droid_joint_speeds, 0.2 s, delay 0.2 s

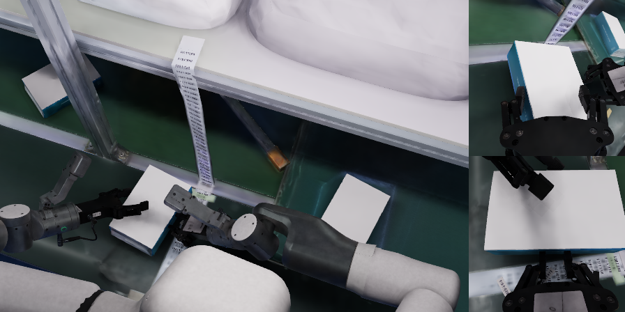R joints 67 15 -100 -103 69 32 -8, 279 211 56, 8 74 -67, 100 -9 1, 23. L joints -34 109 94 -118 -98 -20 -33, 282 315 87, 69 -58 -44, -33 -79 52, 70. Camera -62 -63 1279, 40 16 -90, 38 -93 0

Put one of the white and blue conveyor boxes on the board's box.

[0.04, 0.19, -0.01, -0.14, -0.02, -0.02, 0.05, 0.66, -0.02, -0.05, -0.05, -0.06, 0.01, 0.10, 0.01, 0.00]
